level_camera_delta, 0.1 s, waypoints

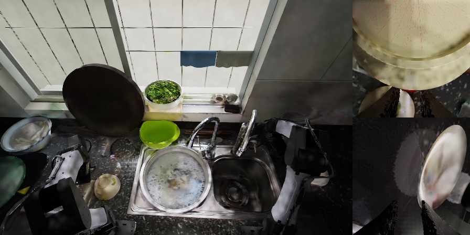R 538 790 403, 56 76 -32, 66 -65 -38, 33. L -439 745 306, -40 92 -1, -35 -14 92, 29. Camera 832, -1 74 67, 100 2 0

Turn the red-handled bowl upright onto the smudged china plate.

R470440470505494513501 L540450520522509502471
